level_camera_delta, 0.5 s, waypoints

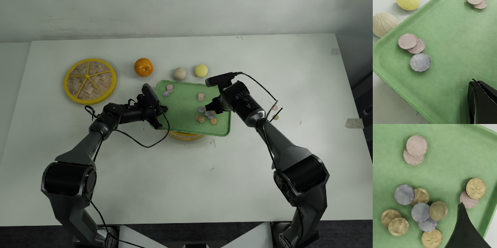R 122 802 380, 1 95 32, 96 -9 26, 35. L -97 831 376, 64 66 39, 52 -1 -85, 0. Camera 912, -2 93 36, 100 2 0

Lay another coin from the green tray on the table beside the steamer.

R433470543529549512500 L500500500500500500500
